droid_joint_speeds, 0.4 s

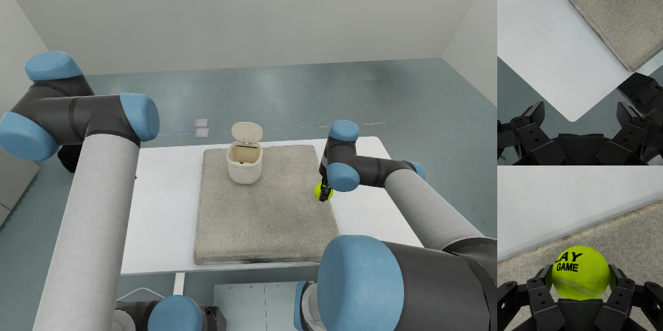R joints -192 -98 126 -118 -90 97, 408 -201 100, -1 0 -100, -95 33 1, 63. L joints -178 -112 97 -76 -90 43, 316 396 358, 1 0 -100, -65 -76 -1, 85. Camera -98 50 854, 64 2 -77, -1 -100 -3

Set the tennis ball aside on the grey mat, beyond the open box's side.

[0.00, 0.00, 0.00, 0.00, 0.00, 0.00, 0.73, 0.00, 0.00, 0.00, 0.00, 0.00, 0.00, 0.00]
